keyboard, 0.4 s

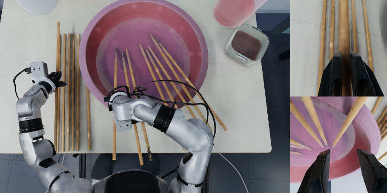R -44 659 142, -14 91 38, -97 -6 -22, 35. L -283 772 255, 13 68 72, 97 -25 6, 9. Camera 859, 7 97 21, 100 -7 0

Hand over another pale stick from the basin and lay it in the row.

R> d89 f12 w1 k8 q6 l20 x12 L> a23 f27 s8 k1 j9 x9
